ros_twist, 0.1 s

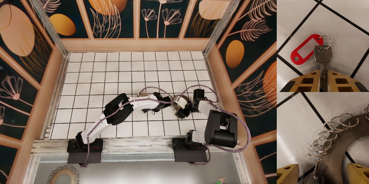R 220 -273 20, 26 40 -88, 83 -56 -2, 56. L 268 -37 13, 47 37 -81, 59 -81 -2, 6. Camera -154 14 957, 48 -2 -88, -2 -100 2

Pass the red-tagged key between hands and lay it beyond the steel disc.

right_twist: {linear: {x: -0.004, y: -0.001, z: 0.030}, angular: {x: -0.01, y: 0.02, z: -0.01}}
right_gripper: {position: 0.056}
left_twist: {linear: {x: 0.008, y: 0.009, z: 0.034}, angular: {x: 0.05, y: -0.06, z: -0.67}}
left_gripper: {position: 0.000}
